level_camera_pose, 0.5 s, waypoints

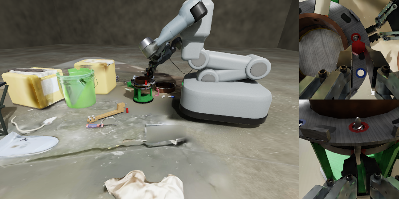R -35 457 1474, -25 45 -86, -96 -1 27, 8. L -9 336 1447, -42 86 30, 60 1 80, 15. Camera 603, 0 40 92, 100 0 0
R491614618475545414404499527008 L498584612458586530560501580015

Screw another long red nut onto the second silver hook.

R491613619474544414404499528000 L495585614459586530560501580000
